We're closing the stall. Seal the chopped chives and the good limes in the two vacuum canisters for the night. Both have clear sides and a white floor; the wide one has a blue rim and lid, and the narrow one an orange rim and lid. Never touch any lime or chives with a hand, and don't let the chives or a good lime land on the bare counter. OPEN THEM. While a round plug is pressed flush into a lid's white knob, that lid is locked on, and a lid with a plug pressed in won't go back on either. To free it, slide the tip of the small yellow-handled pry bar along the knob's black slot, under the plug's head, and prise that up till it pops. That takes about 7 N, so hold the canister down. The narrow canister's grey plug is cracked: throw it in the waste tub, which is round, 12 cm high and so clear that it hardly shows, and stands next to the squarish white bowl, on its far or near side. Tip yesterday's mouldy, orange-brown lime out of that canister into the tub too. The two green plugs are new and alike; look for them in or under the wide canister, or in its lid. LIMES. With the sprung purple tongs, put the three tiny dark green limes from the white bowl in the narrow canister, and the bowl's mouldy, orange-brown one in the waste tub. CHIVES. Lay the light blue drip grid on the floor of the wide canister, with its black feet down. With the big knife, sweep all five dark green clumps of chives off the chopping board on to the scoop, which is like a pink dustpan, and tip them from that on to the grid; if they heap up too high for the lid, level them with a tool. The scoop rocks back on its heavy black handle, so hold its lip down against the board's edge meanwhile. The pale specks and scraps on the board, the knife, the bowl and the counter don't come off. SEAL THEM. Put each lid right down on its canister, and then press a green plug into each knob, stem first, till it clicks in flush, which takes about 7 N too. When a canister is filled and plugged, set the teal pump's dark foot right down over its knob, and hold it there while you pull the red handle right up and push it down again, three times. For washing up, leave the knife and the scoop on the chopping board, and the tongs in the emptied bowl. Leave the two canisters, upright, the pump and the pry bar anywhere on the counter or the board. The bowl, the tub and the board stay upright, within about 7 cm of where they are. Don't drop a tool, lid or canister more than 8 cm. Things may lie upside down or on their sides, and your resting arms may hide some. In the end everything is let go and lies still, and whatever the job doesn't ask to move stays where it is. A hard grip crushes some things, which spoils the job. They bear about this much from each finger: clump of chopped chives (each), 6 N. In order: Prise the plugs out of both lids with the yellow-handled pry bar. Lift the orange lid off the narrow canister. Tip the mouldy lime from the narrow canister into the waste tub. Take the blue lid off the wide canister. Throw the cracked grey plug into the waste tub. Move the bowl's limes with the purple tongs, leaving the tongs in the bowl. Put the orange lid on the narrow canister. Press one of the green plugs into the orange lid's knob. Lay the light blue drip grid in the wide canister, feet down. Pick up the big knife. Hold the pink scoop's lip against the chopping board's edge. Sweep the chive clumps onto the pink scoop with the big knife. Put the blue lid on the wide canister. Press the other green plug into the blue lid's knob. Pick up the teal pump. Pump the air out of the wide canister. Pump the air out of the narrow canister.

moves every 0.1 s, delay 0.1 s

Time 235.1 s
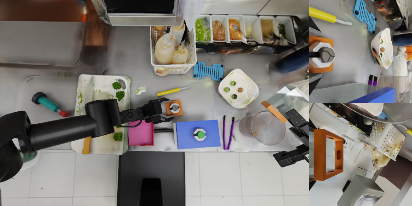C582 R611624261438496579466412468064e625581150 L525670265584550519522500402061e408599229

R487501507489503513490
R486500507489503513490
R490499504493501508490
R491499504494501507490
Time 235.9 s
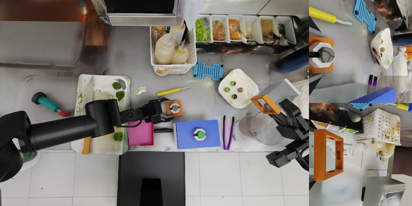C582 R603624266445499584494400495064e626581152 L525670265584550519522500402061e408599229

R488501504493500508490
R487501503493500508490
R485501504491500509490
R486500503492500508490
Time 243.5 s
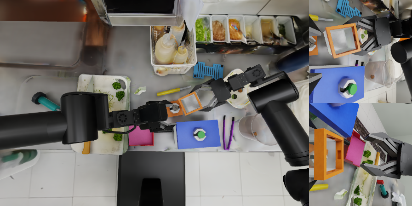C582 R544649269419548466461499592064e607604208 L523640257580559511513500401061e399580233

R500505499499497499490e500493509 L510497489
R502505500 L510497490500501501500
R500505500 L511499489499502501500
R499506499 L512499488
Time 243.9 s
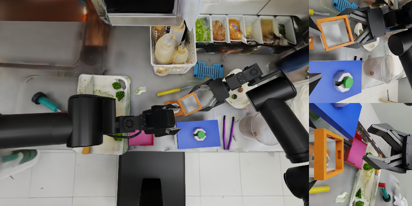C582 R544652269421548463458501591064e606603211 L527639252579560509511500401061e402580235

R500507499 L511499489500501501500
R500507499 L510499488500501502500
R499507499e499497506 L510499488
R499507498e499496506 L510499490500502501500
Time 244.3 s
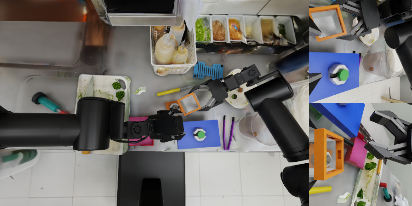C582 R543654269420548463458501591064e605603211 L531639248578562508510500400061e406581237

R502505499 L508500491
L507500493
L506500493
L506500492499501501500
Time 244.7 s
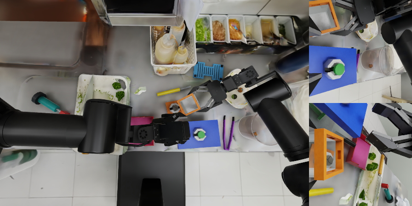C582 R544656269421549463458501591064e605603212 L534639245578562507509501400061e409582239

L506500492
Re501494505 L505499495
Re502494505 L504500496
R502500500 L504500495500501501500
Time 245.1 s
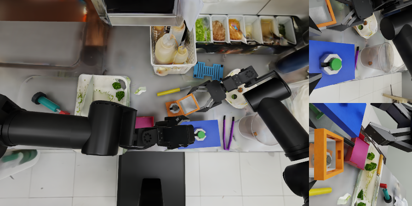C582 R543656268421548463458501591064e605602213 L536639243577563506508500400061e411582240

L504501494
L504500496
L503500496
L503500496
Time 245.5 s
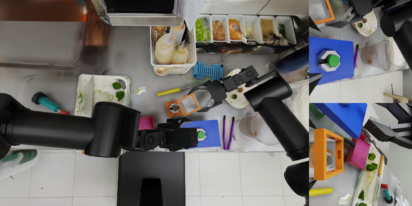C582 R543656268421548463458501591064e605601213 L537639241577564506507501400061e413582241

L503500495
L504500495499501501500
Re501495505 L504501495
Re501494505 L504500497
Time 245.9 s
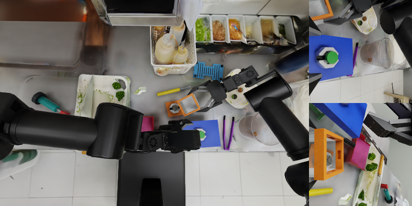C582 R543656268421548463458501591064e605601213 L539639239577564505506500400061e414583241

L503500497
L503500496
L502501497
L501501497
